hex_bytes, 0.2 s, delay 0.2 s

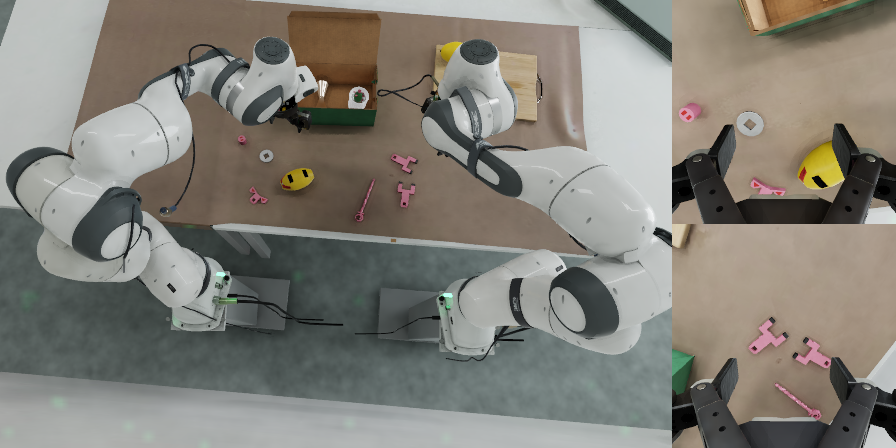R 267 1003 501, -1 100 -3, 38 -2 -93, 82. L -128 1049 569, -3 100 6, 95 5 -32, 79. Camera 1182, 1 97 26, 100 -1 0

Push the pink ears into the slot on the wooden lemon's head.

80080080080080080010271D7E48107F37BB86718C
